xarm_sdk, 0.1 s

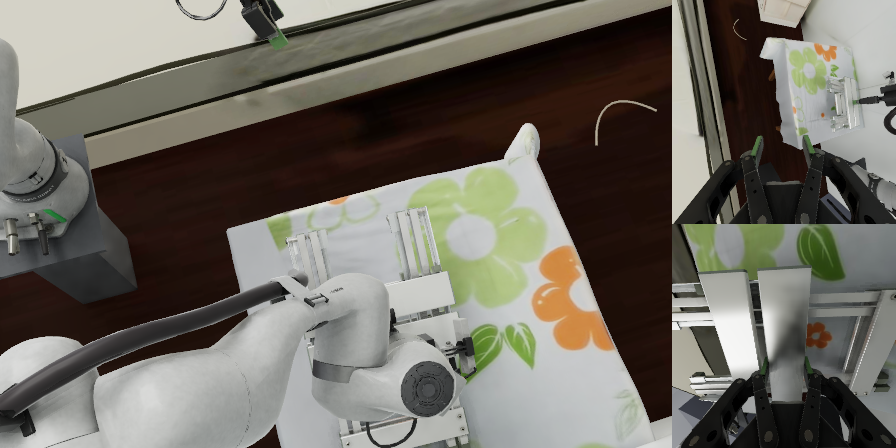R 508 -184 120, 0 31 -95, -5 -95 -31, 56. L 471 319 305, 35 -39 -85, -12 -92 37, 66. Camera 375 -351 1439, 8 28 -96, 96 -27 0
right.set_servo_cartesian([507.8, -183.6, 120.3, -161.9, 0.9, -2.7])
right.set_gripper_position(527)
left.set_servo_cartesian([471.1, 318.9, 305.5, 156.2, -21.7, 1.9])
left.set_gripper_position(622)

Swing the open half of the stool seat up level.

right.set_servo_cartesian([512.6, -153.4, 168.4, -152.9, 0.9, -2.6])
right.set_gripper_position(154)
left.set_servo_cartesian([515.5, 312.7, 286.5, 148.7, -18.5, 1.4])
left.set_gripper_position(617)
